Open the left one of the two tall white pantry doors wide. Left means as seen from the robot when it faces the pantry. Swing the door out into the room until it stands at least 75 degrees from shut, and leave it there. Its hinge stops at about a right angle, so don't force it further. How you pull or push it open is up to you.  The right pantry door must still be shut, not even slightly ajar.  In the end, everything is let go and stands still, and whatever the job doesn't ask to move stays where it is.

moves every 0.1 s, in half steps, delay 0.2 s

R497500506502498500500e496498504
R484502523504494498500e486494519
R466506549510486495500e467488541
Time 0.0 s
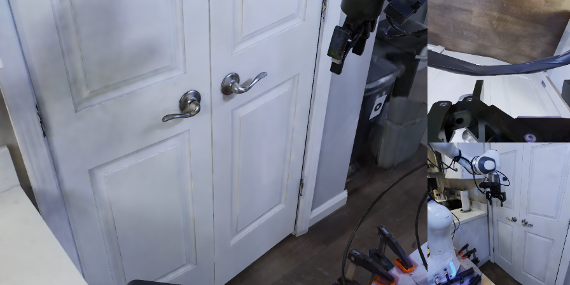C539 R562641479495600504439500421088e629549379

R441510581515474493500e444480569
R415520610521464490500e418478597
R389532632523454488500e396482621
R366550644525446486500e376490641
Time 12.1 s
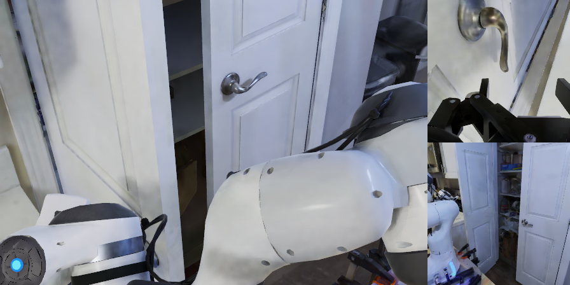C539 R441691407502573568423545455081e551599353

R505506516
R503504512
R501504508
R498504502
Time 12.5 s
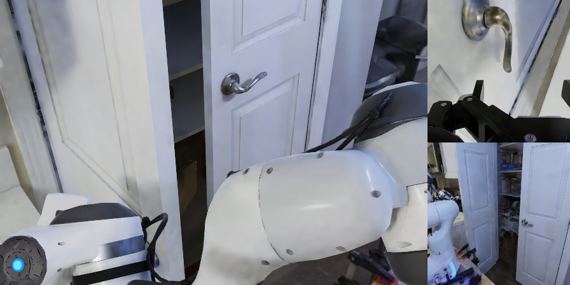C539 R442691409503572569424546455088e551599353

R496504498
R496502498
R498502496
hold
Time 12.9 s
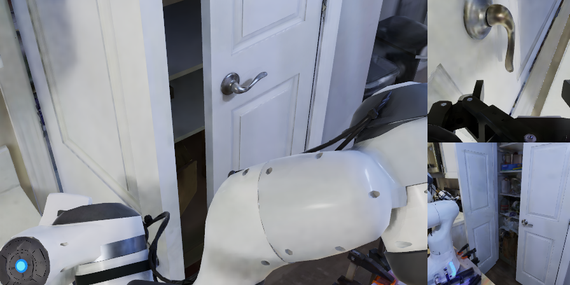C539 R442692410502572570424547455088e551599353

hold
hold
hold
hold
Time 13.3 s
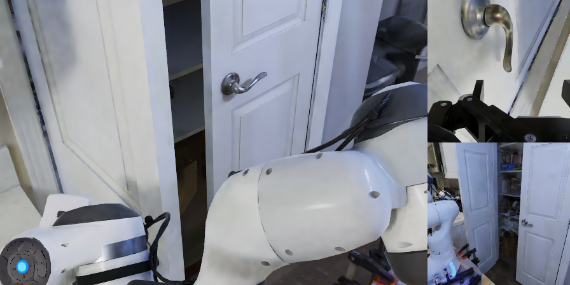C539 R442692409502572570424546454088e551599353

hold
hold
hold
hold
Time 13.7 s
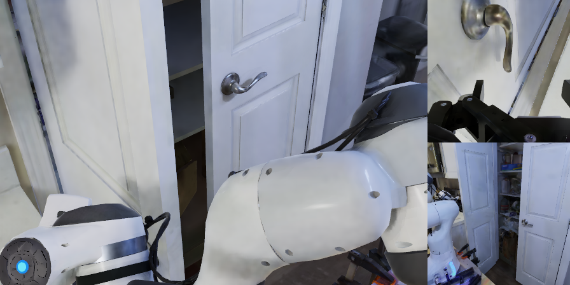C539 R442692409502572570424546454088e551599353

hold
hold
hold
hold
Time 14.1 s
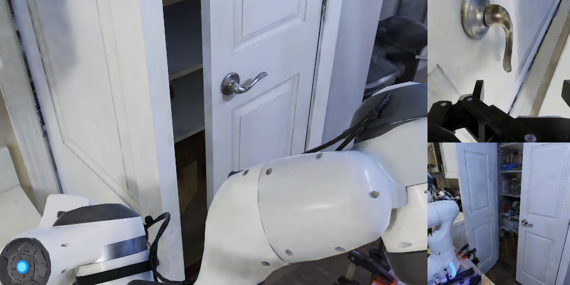C539 R442692409502572570424546454088e551599353

hold
hold
hold
hold
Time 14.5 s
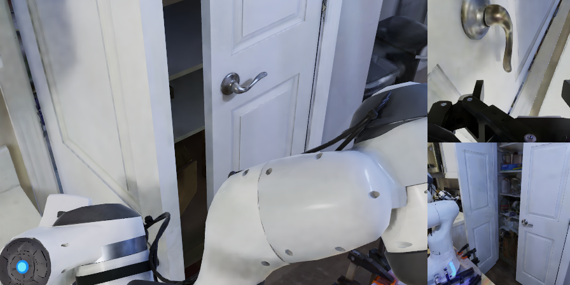C539 R442692409502572570424546454088e551599353

done
